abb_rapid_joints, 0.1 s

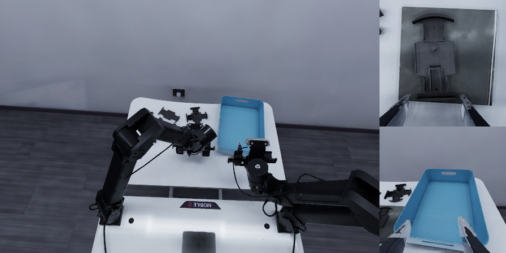R joints 54 66 4 41 48 18, 256 -178 163, 96 5 -28, 4 -100 -4, 60. L joints -50 120 65 -18 -20 -44, 303 26 24, 41 0 -91, -4 -100 -2, 59. Camera -169 36 938, 54 1 -84, 4 -100 1
T_ROB_R: MoveAbsJ [53.6,66.2,4.2,40.8,48.3,18.3], vmax, fine, tool0;
T_ROB_R: g_MoveTo 59.9;
T_ROB_L: MoveAbsJ [-50.4,119.6,64.7,-17.7,-20.4,-43.8], vmax, fine, tool0;
T_ROB_L: g_MoveTo 58.9;

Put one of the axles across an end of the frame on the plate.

T_ROB_R: MoveAbsJ [57.6,78.1,7.9,47.0,53.0,22.4], vmax, fine, tool0;
T_ROB_R: g_MoveTo 60.2;
T_ROB_L: MoveAbsJ [-50.1,117.3,64.8,-19.4,-19.6,-44.2], vmax, fine, tool0;
T_ROB_L: g_MoveTo 57.8;
